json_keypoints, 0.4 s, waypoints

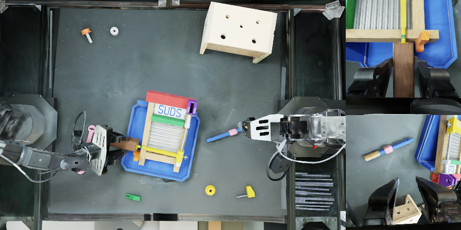R 5 -225 158, 1 38 -92, -8 92 38, 32. L -59 131 62, 19 -61 -77, -92 17 -36, 36. Camera -4 -1 859, 5 -2 -100, 1 -100 2
{"right": {"points": [4.0, -270.6, 268.4, 7.1, -248.6, 147.6, 3.1, -200.5, 167.6]}, "left": {"points": [-82.0, 203.8, 154.7, -84.4, 135.8, 52.0, -33.4, 126.2, 72.2]}}

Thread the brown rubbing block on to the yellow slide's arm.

{"right": {"points": [4.0, -270.5, 268.0, 6.9, -248.1, 147.3, 3.0, -200.8, 167.0]}, "left": {"points": [-81.6, 195.8, 155.7, -69.1, 124.0, 59.8, -50.8, 120.4, 67.0]}}
